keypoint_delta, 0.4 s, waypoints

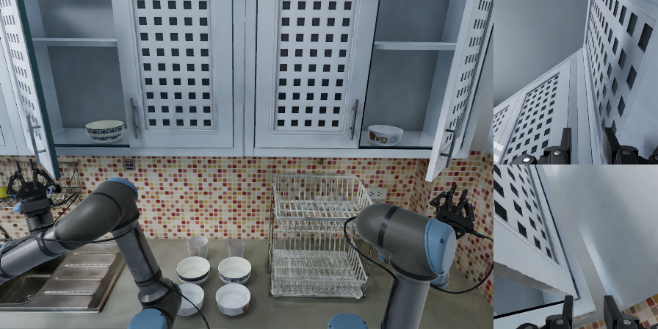R 712 494 1018, 51 -61 61, 86 32 -40, 31. L -725 407 1029, -26 -90 35, 81 0 59, 31. Camera 1057, 0 37 93, 100 0 0

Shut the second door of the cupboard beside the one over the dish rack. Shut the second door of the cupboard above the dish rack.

R532447513420476493441461517 L500500500496500497504500503
